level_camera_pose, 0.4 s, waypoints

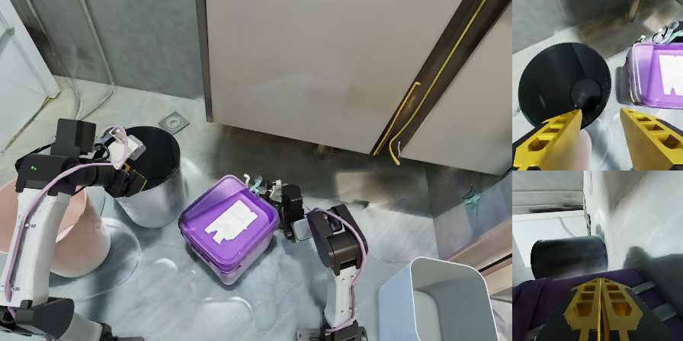R 13 929 529, -89 23 38, 19 97 -14, 0. L -264 664 444, 36 78 51, 80 3 -60, 50. Camera 1010, 5 82 58, 100 -6 0
R503732382411523538519597486000 L434666361536578551580503440050

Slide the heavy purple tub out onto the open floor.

R494728373407518532517598493000
